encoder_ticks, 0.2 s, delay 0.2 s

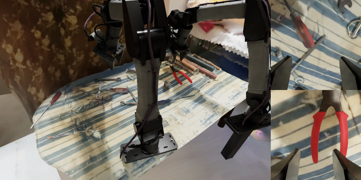R joints 24 113 99 -55 12 24, 402 -73 113, 39 -5 -92, -4 -100 4, 41. L joints 7 98 89 -61 -9 -42, 367 278 159, 32 20 -93, 75 -65 13, 62. Camera -286 367 523, 75 -22 -63, -28 -96 0
2325,3338,3169,1423,2185,2320,41,2131,3164,3064,1357,1949,1571,62

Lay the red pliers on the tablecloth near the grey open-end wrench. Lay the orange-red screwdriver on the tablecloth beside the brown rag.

2312,3370,3125,1459,2148,2328,38,2089,3214,3002,1326,1857,1288,50
